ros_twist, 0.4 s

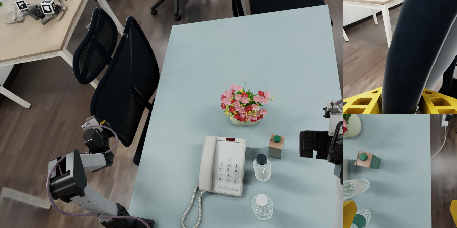R 269 -345 318, 47 2 -88, 1 -100 -2, 94. L 396 543 108, 77 58 -28, 59 -81 -4, 30. Camera 3 -203 974, 43 37 -82, 18 -93 -33

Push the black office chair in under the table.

right_twist: {linear: {x: 0.000, y: 0.000, z: 0.000}, angular: {x: 0.00, y: 0.00, z: 0.00}}
right_gripper: {position: 0.094}
left_twist: {linear: {x: 0.009, y: -0.022, z: 0.000}, angular: {x: 0.00, y: 0.00, z: 0.02}}
left_gripper: {position: 0.000}
